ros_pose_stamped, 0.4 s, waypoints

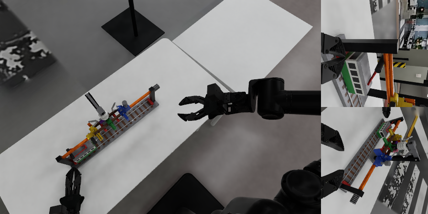R 413 -276 269, 65 50 -57, 61 -79 0, 39. L 591 247 60, 82 -54 -20, -55 -83 0, 0. Camera 242 6 1053, 28 -27 -92, -69 -72 0
right_pose: {position: {x: 0.4134, y: -0.2763, z: 0.2695}, orientation: {x: -0.839, y: -0.284, z: -0.439, w: 0.150}}
right_gripper: {position: 0.0388}
left_pose: {position: {x: 0.5913, y: 0.2470, z: 0.0603}, orientation: {x: 0.743, y: -0.223, z: 0.605, w: 0.182}}
left_gripper: {position: 0.0000}

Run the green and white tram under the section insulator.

right_pose: {position: {x: 0.4129, y: -0.2764, z: 0.2693}, orientation: {x: -0.839, y: -0.283, z: -0.439, w: 0.151}}
right_gripper: {position: 0.0400}
left_pose: {position: {x: 0.5990, y: 0.2432, z: 0.0587}, orientation: {x: 0.743, y: -0.223, z: 0.605, w: 0.181}}
